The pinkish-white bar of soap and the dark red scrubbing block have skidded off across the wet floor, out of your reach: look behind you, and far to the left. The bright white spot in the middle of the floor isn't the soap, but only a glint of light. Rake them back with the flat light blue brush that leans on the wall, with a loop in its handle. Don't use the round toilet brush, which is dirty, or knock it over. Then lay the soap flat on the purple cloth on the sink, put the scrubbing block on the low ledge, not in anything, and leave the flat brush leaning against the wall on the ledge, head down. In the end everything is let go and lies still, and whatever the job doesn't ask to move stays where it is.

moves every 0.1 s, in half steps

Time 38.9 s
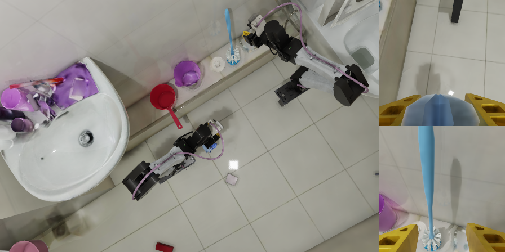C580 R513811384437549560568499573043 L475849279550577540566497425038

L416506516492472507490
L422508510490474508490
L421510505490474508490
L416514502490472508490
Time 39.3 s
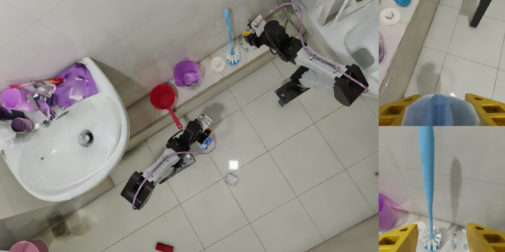C580 R513811384437549560568499573043 L464846285542576549578497438038

L420516497490474508490
L418516494489472507490
L416518490488468509490
L424520488489472507490
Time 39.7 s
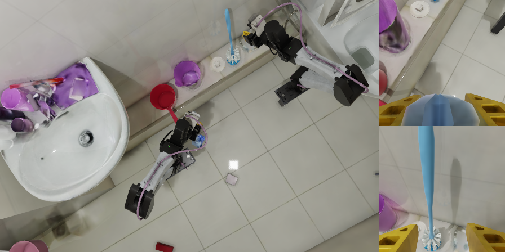C580 R513811384437549560568499573043 L451844288531576557589498454038

L425522482489472507490
L424522479487470506490
L429522479487472506490
L439520478488474505490
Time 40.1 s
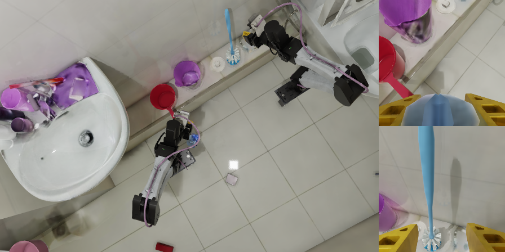C580 R513811384437549560568499573043 L440843289520576562596499471038

L451522476488480505490
L460522477489484503490
L471522478487488502490
L477522480487490502490
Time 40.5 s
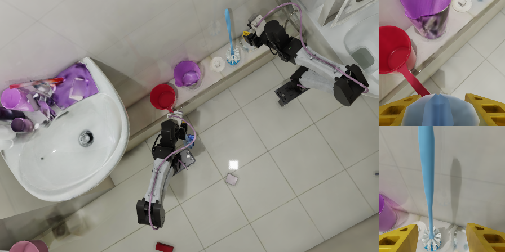C580 R513811384437549560568499573043 L434843289513576563598499482038

L482520480490492501490
L481516482490492501490
L483514485493494500490
L493514489491498499490
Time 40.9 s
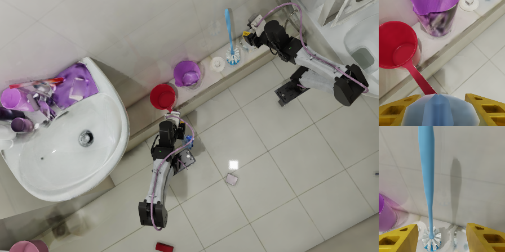C580 R513811384437549560568499573043 L431843288510577563599499486038

L504510493494502499490
L507508495495504497490
L506504497
L505504496
L506504497
L506504497
L506504497
L506504497
L506504497
L506504497
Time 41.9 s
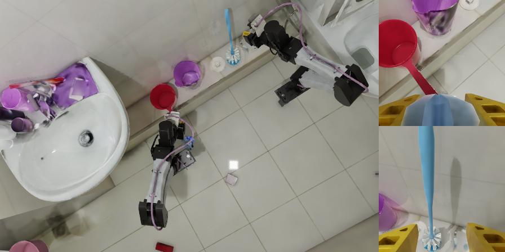C580 R513811384437549560568499573043 L431844288510577563599498486038

L504502498
hold
hold
hold
